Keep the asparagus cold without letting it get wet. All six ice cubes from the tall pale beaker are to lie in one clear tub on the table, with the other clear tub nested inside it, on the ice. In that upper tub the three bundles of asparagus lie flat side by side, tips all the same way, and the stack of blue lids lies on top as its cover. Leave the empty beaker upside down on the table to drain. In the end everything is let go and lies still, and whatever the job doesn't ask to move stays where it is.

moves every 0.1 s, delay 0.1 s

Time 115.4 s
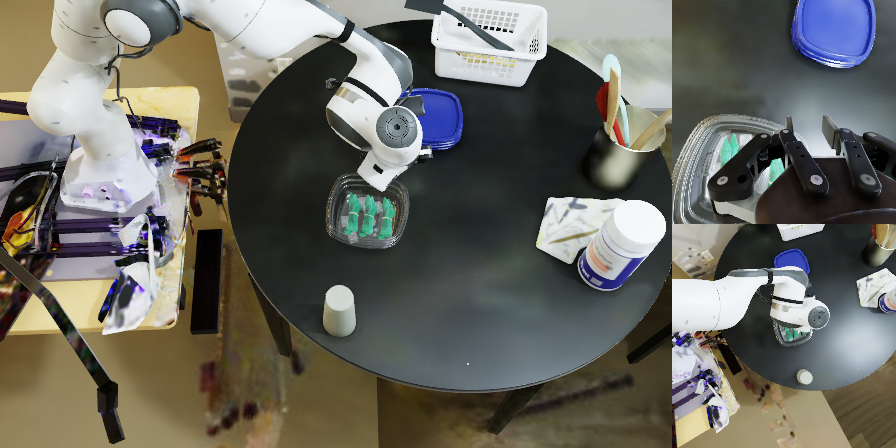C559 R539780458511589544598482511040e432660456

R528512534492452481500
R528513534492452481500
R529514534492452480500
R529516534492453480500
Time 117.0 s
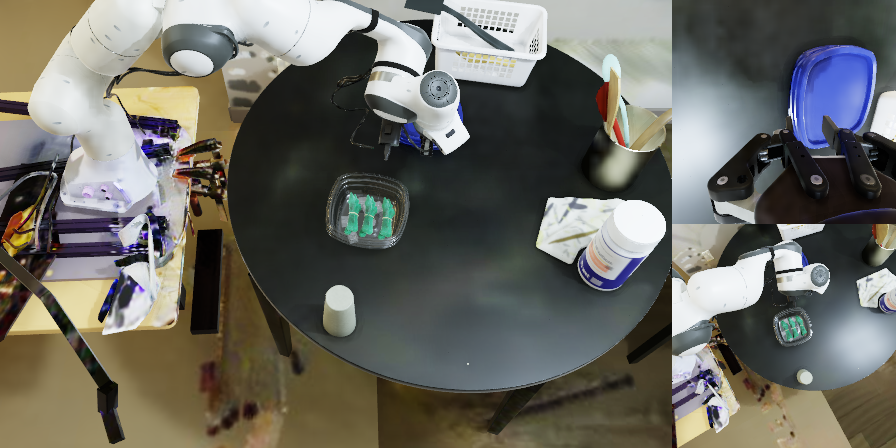C559 R557792486508590543514456589040e447676458

R501504501
R500503500
hold
hold
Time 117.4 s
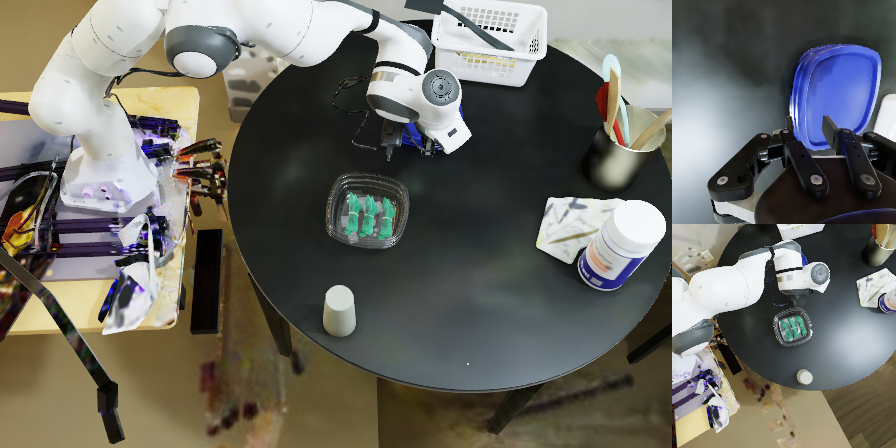C559 R558793487508591542513458590040e447677459

R499499499
R498498499
R498499500
R498499500
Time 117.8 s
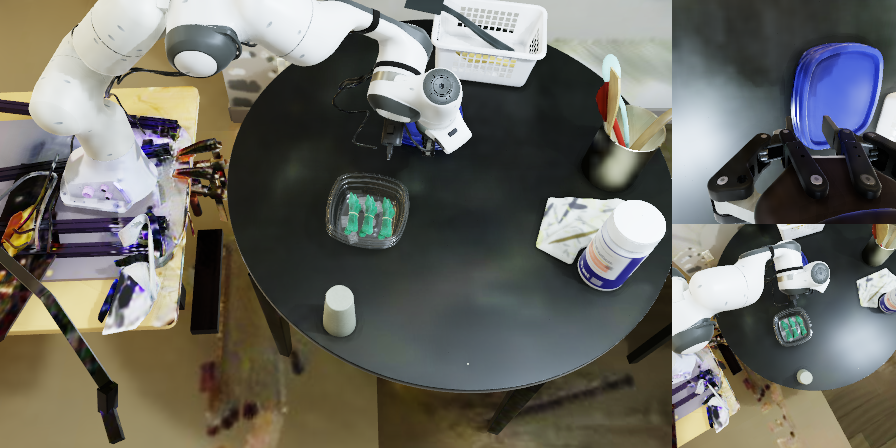C559 R558793486507591541515458590040e448677459

R498499500
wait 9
R499506504500498500500
R499513507500496500500
R500523512500495500500
R502533516500495500500
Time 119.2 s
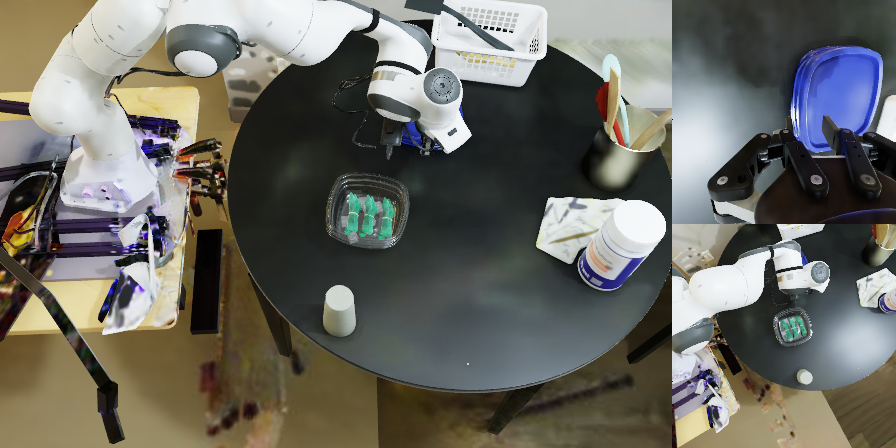C559 R557794487506591541514458590040e448678459

R505534515501496499500
R508532512501497498500
R511523507501498497500
R512514503501499496500
